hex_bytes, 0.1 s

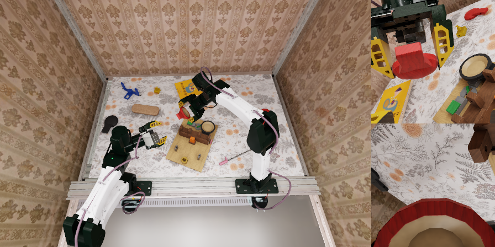R -21 762 489, -64 77 -3, 55 43 -72, 68. L -124 723 369, 85 16 50, 35 53 -77, 57. Camera 958, -2 87 49, 100 3 0

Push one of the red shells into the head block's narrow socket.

88E7E484A7B68AE781B5078D8588587E07CC8D45F5
